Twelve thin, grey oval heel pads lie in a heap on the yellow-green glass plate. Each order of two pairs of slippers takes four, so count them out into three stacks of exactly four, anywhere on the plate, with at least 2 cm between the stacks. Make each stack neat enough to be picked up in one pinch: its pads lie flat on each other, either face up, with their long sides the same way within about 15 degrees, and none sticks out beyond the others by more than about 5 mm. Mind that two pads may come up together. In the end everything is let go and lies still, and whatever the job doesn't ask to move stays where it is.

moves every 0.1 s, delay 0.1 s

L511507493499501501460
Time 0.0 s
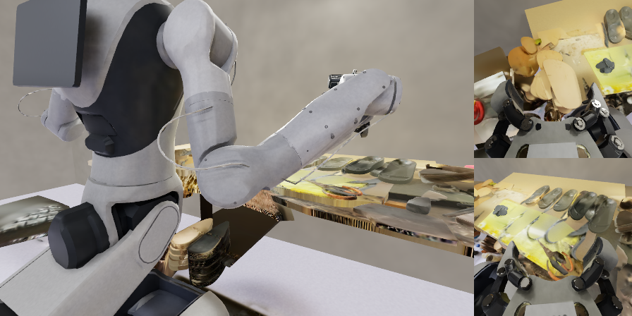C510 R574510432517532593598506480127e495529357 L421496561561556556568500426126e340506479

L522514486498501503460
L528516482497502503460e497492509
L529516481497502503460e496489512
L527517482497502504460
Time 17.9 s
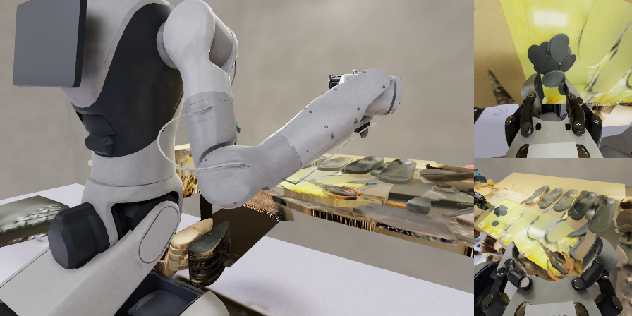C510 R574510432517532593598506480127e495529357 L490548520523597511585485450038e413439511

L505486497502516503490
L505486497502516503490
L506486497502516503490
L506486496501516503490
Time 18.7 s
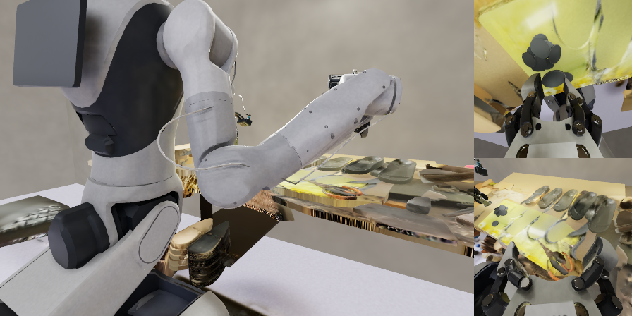C510 R574510432517532593598506480127e495529357 L494539517519598505558493419038e418432505

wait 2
L499502495501508501490
L498506489502516503490
L497509484502519504490
L497508484501519504490
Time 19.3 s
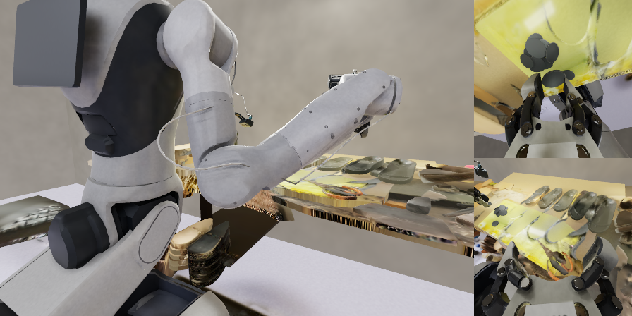C510 R574510432517532593598506480127e495529357 L493541514518598503542495409038e419432504

L497508486501519504490
L497508487502519503490e505504498
L497508487502518503490e504505499
L497509483500518503490
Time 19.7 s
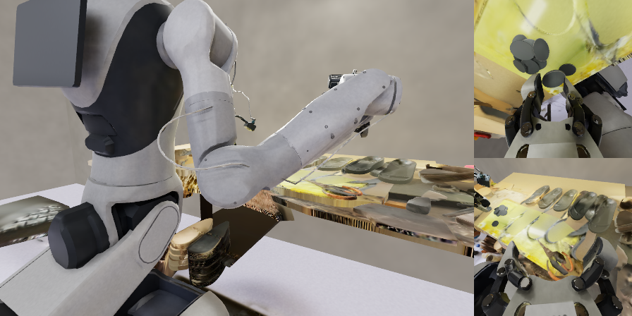C510 R574510432517532593598506480127e495529357 L492544509514599502516499401038e422432502

L498509484501519503490
L497510485502519504490
L497512487502518504490
L498513489501518504490
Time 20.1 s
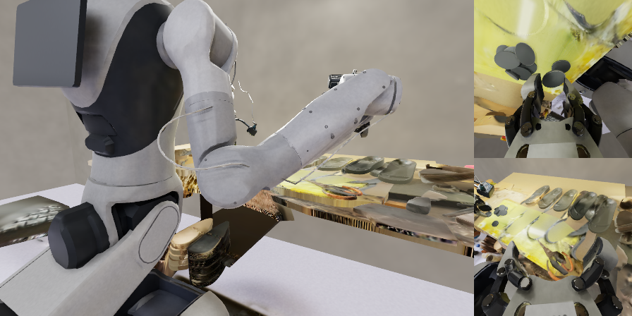C510 R574510432517532593598506480127e495529357 L492547503510600500488501401038e425434501

L498515491501519503490e506513499
L499515493502519503490e505514500
L499509493500510502490
L501508496500505501490
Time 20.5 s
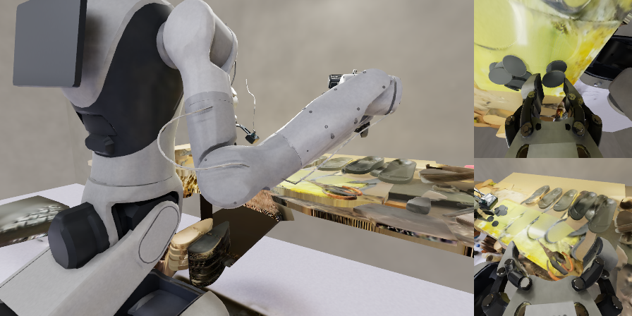C510 R574510432517532593598506480127e495529357 L491552501505600500465502406038e428438500

L501510498500505501490
L500511497500505501490
L500509498500505501490
L500507498500504501490
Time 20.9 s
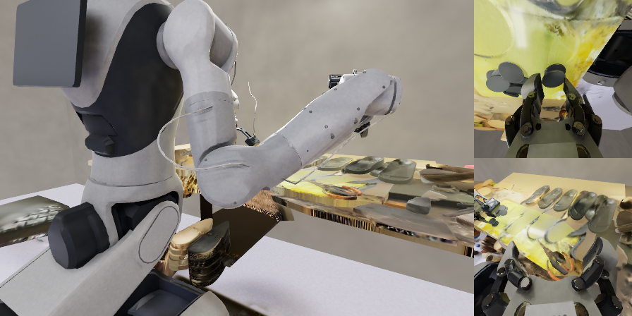C510 R574510432517532593598506480127e495529357 L491555501504600500458502409038e429440499

L500507499500504500490e499510504
L500506499500503500490e497509505
L500505497
L501504499
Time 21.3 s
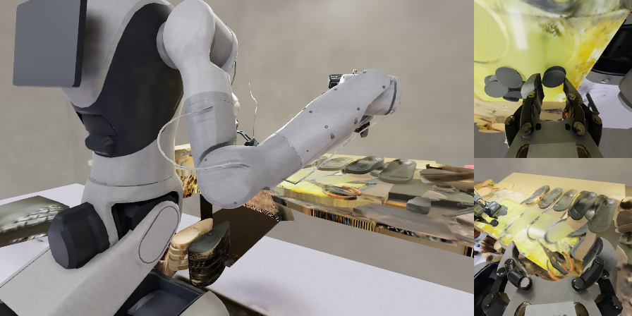C510 R574510432517532593598506480127e495529357 L491558501504600500455502411038e429443500

L501503499
L500502499
hold
hold
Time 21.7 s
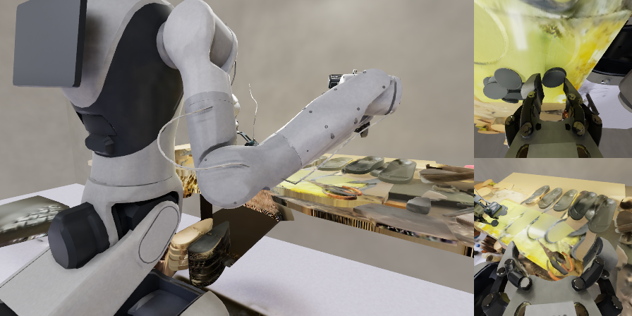C510 R574510432517532593598506480127e495529357 L491558501504600500455502410038e429443500

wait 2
L500501499500500500514
L500500499500500500512
L500500499501500500508
hold
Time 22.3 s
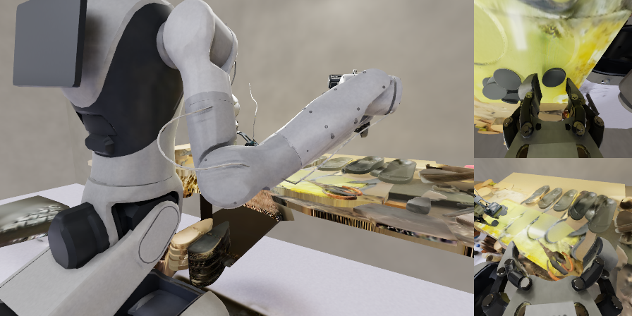C510 R574510432517532593598506480127e495529357 L491559500504600500455502411048e429443500

hold
hold
L501480502497499498500
L500461503494497496500
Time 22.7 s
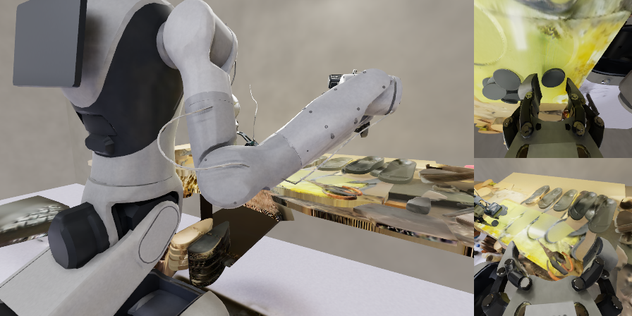C510 R574510432517532593598506480127e495529357 L490556500504600498455500411048e427442502

L501464518492495493500
L498477528490495492500e468499523
L497488525492495494500e475506519
L498495525492495494500
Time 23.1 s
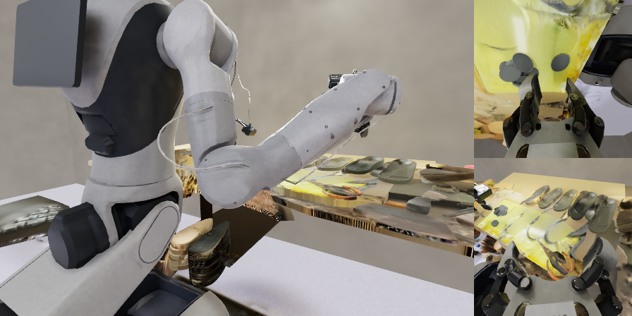C510 R574510432517532593598506480127e495529357 L490545509514598488461494408048e417439508

L498499529490496493500
L496501532492495494500
L496502532493494495500
L496501532491494494500
